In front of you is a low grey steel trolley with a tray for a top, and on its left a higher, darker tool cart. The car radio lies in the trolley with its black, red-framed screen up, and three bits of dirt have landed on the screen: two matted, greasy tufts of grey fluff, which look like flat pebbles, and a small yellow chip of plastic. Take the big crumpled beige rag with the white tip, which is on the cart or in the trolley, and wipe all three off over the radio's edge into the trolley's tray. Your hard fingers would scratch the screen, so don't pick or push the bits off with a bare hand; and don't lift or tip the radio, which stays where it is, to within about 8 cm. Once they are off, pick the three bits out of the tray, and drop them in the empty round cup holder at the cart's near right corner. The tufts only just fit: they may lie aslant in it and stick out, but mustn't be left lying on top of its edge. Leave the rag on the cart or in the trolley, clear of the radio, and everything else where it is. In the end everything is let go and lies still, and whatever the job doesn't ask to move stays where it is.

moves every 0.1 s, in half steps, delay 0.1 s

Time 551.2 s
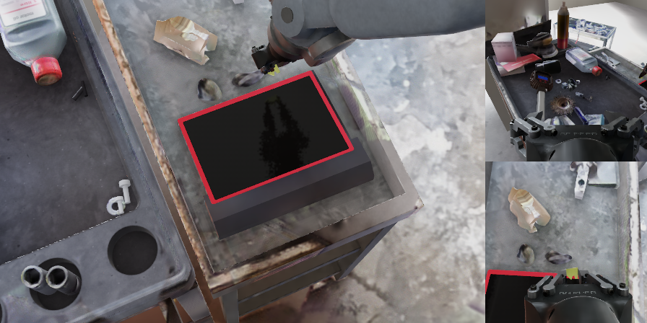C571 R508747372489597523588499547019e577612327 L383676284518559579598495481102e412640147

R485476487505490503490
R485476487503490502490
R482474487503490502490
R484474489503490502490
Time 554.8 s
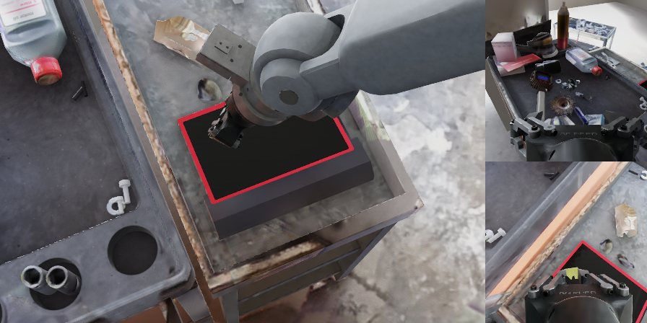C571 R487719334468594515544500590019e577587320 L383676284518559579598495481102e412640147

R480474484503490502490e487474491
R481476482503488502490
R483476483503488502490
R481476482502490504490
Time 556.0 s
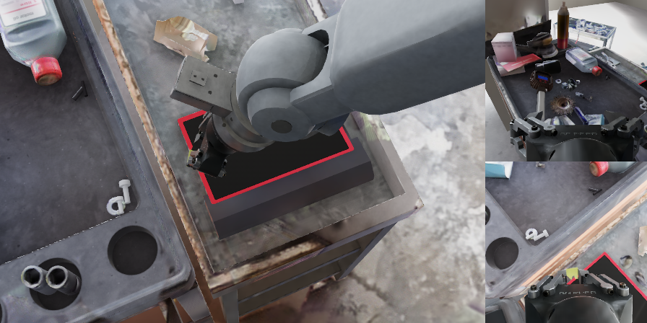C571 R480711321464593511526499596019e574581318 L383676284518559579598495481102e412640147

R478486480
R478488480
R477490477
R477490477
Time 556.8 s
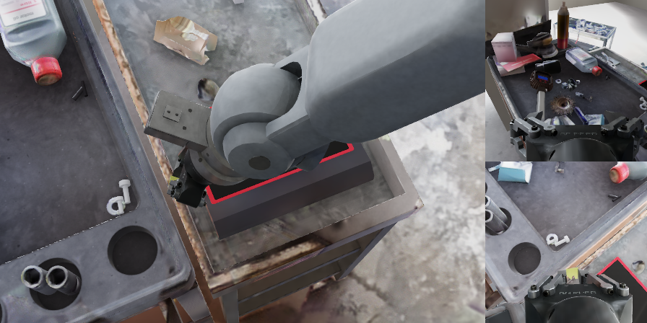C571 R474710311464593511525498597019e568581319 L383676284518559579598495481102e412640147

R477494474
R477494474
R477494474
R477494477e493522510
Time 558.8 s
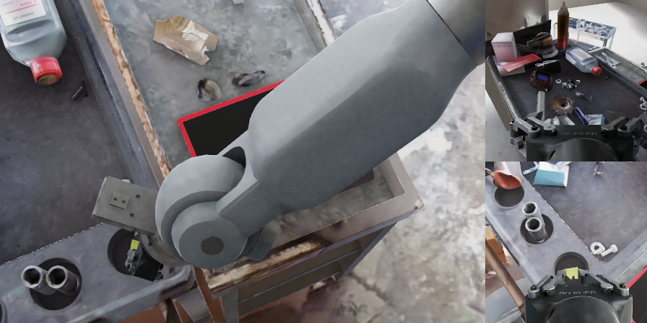C571 R462714291464593510524499597019e558601326 L383676284518559579598495481102e412640147

R491500503
R490500508
R492502509
R493504510e507520505
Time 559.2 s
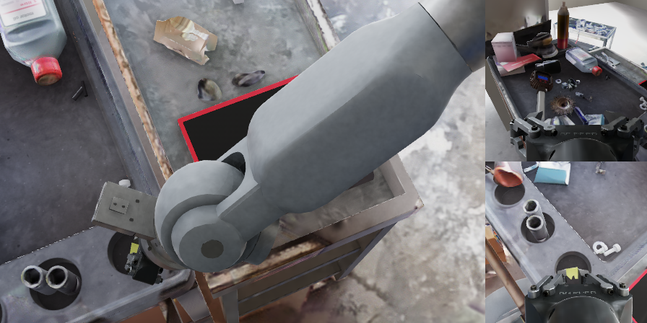C571 R462715291464593510524499597019e558605327 L383676284518559579598495481102e412640147

R493506507e507524505
R493504507
R492502509
R493504510
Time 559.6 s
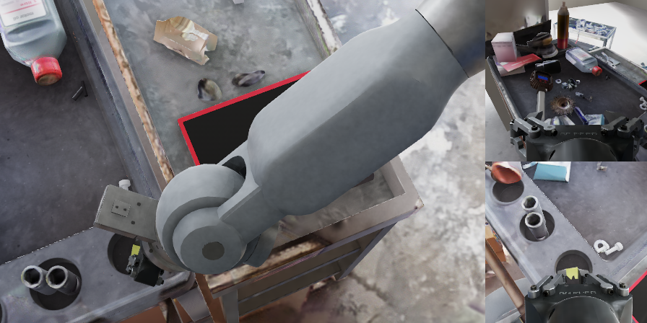C571 R462718291464593510524499597019e559609328 L383676284518559579598495481102e412640147

R492504509
R493500507501500503514e504512501
R493496507501500503511e506508502
R493494507501502503509
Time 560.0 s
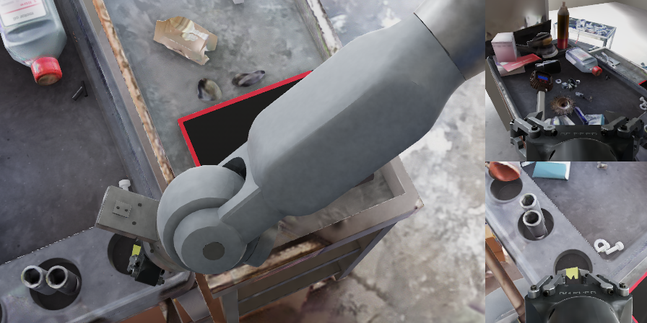C571 R462719291464593510524499597028e559611328 L383676284518559579598495481102e412640147

R492492509
R492492509
R494494505
R497496505
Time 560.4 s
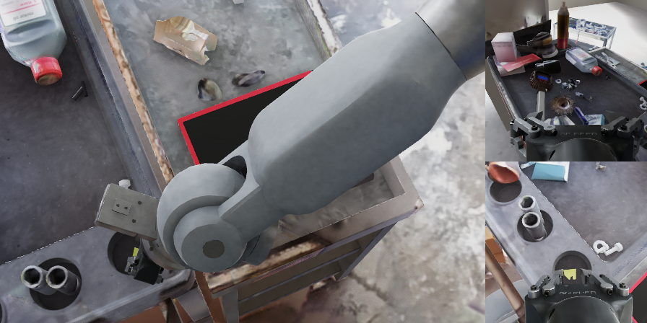C571 R462719291463592510524499597029e559611328 L383676284518559579598495481102e412640147

R498498503
hold
hold
hold
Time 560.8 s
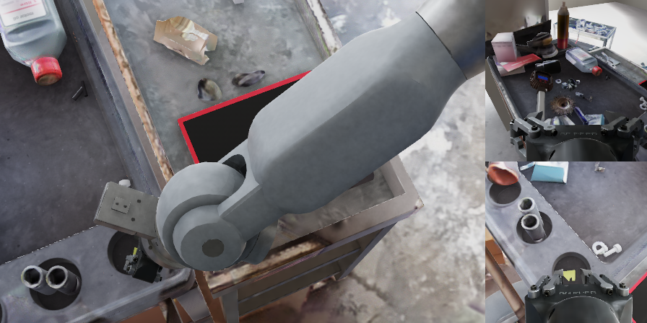C571 R461718292463592510524499597029e560610328 L383676284518559579598495481102e412640147

R501488503
R501476503
R503470502
R504470501
R504470501
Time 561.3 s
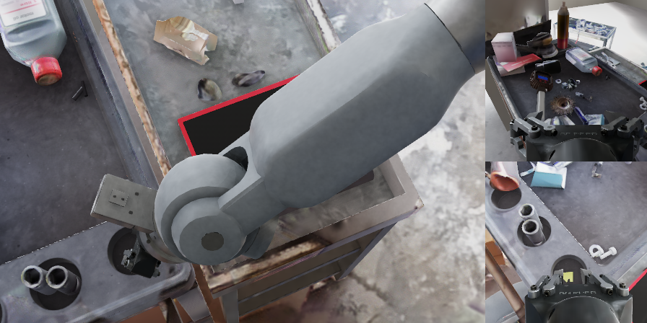C571 R461714293463592511525499597029e561608328 L383676284518559579598495481102e412640147

R503474499
R508484510501496498500
R514494519
R513496526498496499500
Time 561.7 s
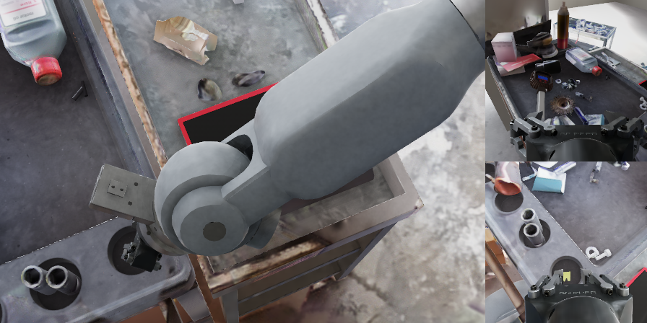C571 R462710294463592510523498597029e563604327 L383676284518559579598495481102e412640147

R515500527e514464490
R516500530499498497500e508454489
R517502531
R516502530499496497500
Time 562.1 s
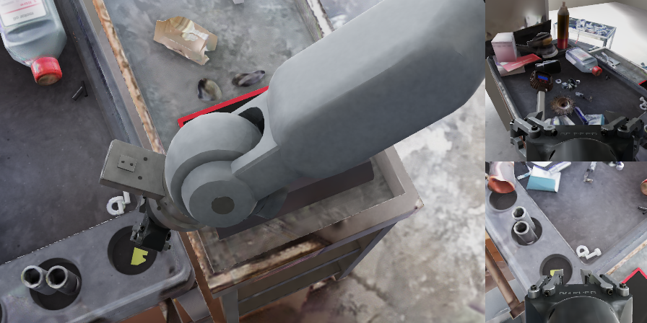C571 R465709300463593509520499598029e567598325 L383676284518559579598495481102e412640147

R517502529e510468490
R516502530499498497500e502458487
R517502531
R517504531501496498500
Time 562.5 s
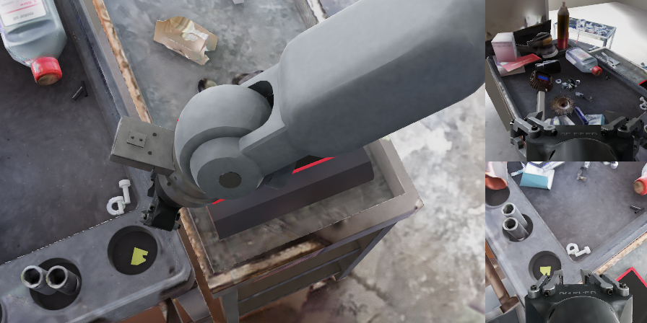C571 R467709305464593507518499598029e569593324 L383676284518559579598495481102e412640147

R517502529e502466487
R517502529499498497500e493456483
R517502531501496496500
R517504531
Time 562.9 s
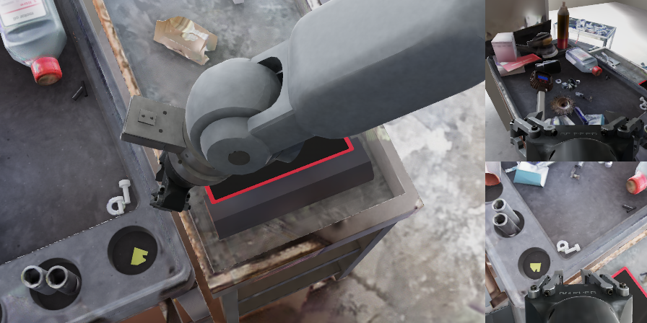C571 R470709310465593506514499599029e569587322 L383676284518559579598495481102e412640147

R518504530499498497500e496474488
R517506529499496497505e490466486
R516506533501496496505
R517508531
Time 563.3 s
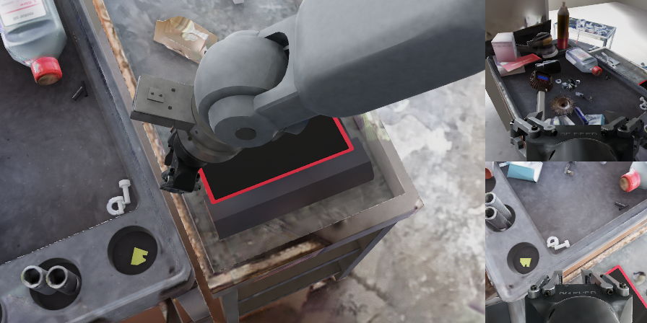C571 R472709315465594504512500599031e569584320 L383676284518559579598495481102e412640147

R517506529499498497500
R516510526e491480492
R515512527498498499500e484478491
R517514529501496498500
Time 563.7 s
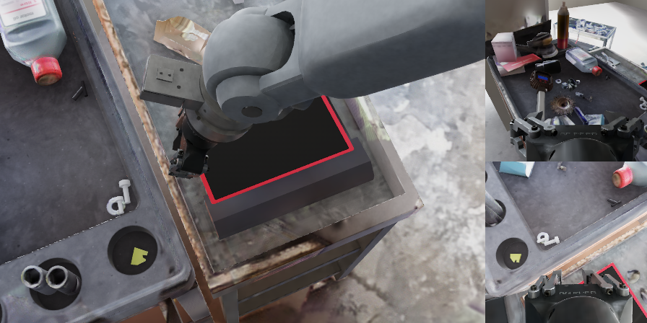C571 R475711321466594503510501600033e569582319 L383676284518559579598495481102e412640147

R516512530
R515514525499498497500
R515518525
R516520523499498497500
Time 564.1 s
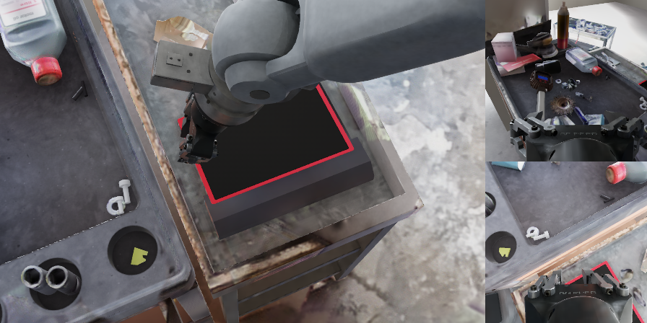C571 R477713326467594503508500600033e569582319 L383676284518559579598495481102e412640147

R515520520e492500502
R514520522498498499500e490502500
R515520525
R513520524
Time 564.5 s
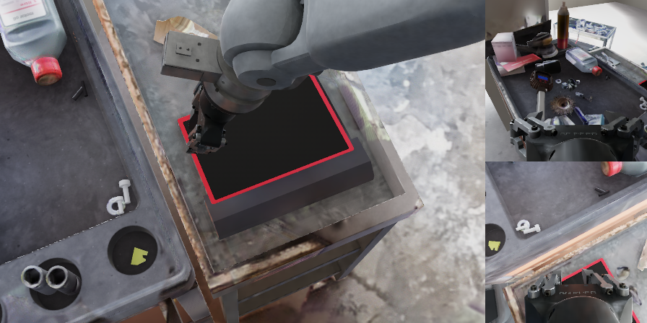C571 R479716330467595502506500600033e568583320 L383676284518559579598495481102e412640147

R512522521498498499500
R514522519
R515522525499498497500
R514522522
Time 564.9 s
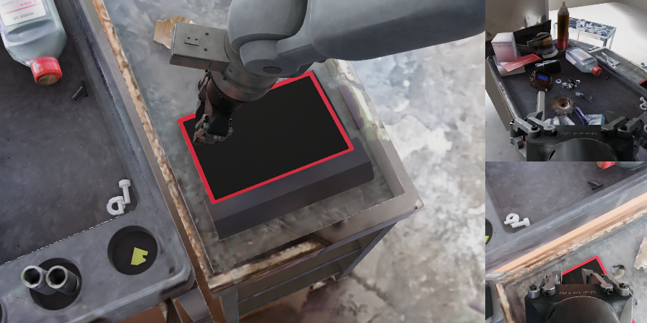C571 R482720335468595501504501600033e567585321 L383676284518559579598495481102e412640147

R512522521
R514522519498498499500
R514522519
R513522524499498497500
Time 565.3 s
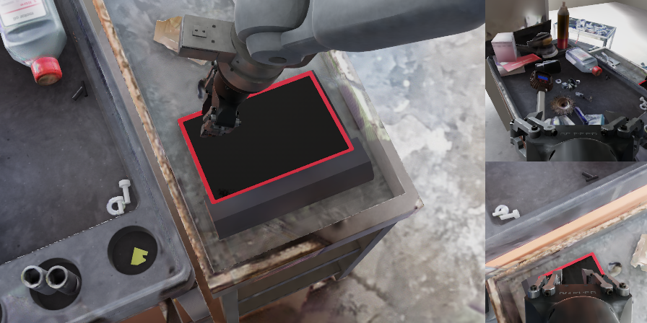C571 R483724339468595500503501600033e567588322 L383676284518559579598495481102e412640147

R512522521
R512522521e508526510
R515522520498498499500e510528510
R512520518
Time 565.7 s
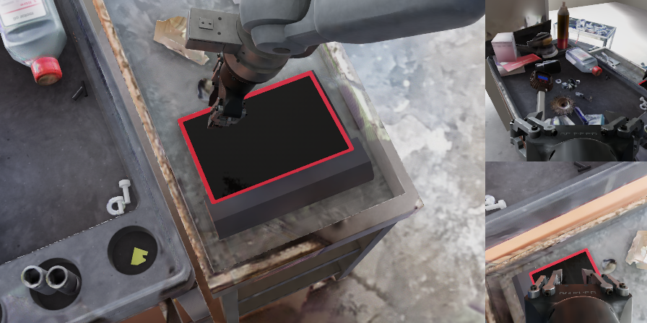C571 R486728343470595499501501600033e567591323 L383676284518559579598495481102e412640147

R511520522498498499500
R514522522
R513522524499498497500
R512522521
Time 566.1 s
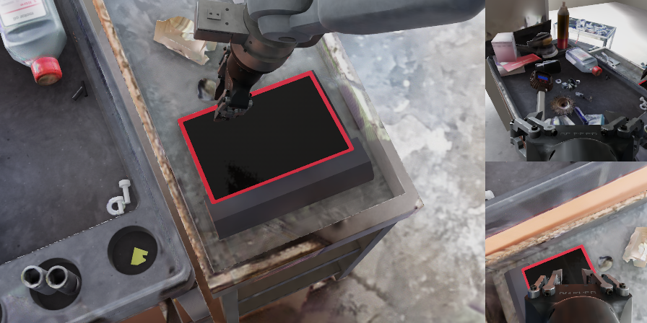C571 R488731348470595498499502600033e567595325 L383676284518559579598495481102e412640147

R512522521501498498500e509528508
R514522519499498497500e511530508
R510520517497498501500
R510520521
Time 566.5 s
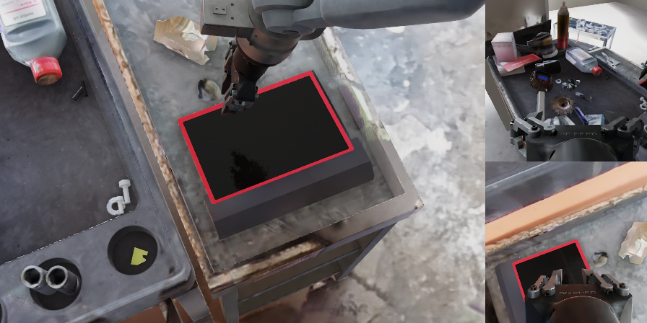C571 R489735352471596498497502600033e568599326 L383676284518559579598495481102e412640147

R514522522498498499500
R514522522
R511522522499498497500
R512522521e508530506
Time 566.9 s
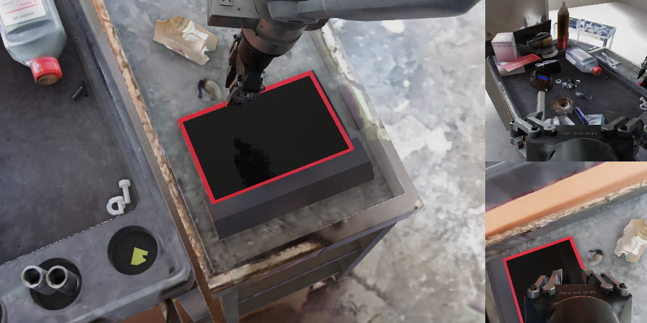C571 R491738356471596497496502600033e567602327 L383676284518559579598495481102e412640147

R514522519499498497500e511532505
R511520520
R510520521500498500500
R511520522
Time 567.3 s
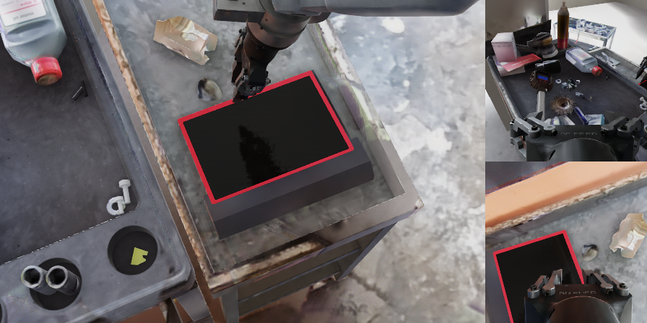C571 R493741360472596496494502600033e568607328 L383676284518559579598495481102e412640147

R514522519499498497500
R514522519499498497505
R511522520498496499505e505534503
R514522522e509536504
